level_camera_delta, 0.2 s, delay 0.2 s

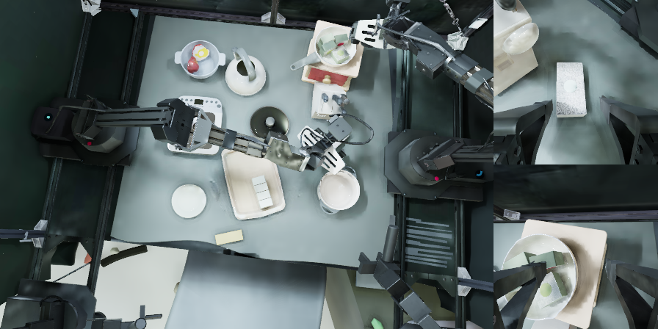R 325 881 535, -18 83 53, 97 23 -3, 62. L 265 1021 269, 58 72 38, 64 -11 -76, 55. Camera 1056, 1 98 20, 100 -1 0

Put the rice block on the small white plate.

R500500500500500500500 L505497504501499497499
